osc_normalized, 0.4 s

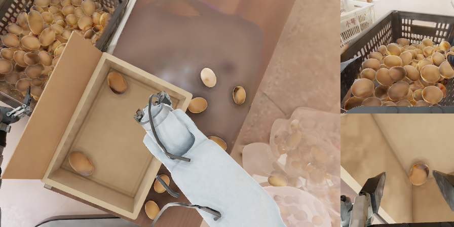R 483 -193 174, 27 10 -96, -65 76 -10, 63. L 543 207 103, 95 -16 -27, -16 -99 0, 101. Camera 437 -155 1000, 2 -12 -99, 0 -99 12

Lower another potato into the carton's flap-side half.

[-0.124, -0.230, 0.138, 0.000, 0.057, 0.089, -0.25, 0.000, 0.000, 0.000, 0.000, 0.000, 0.000, -1.00]
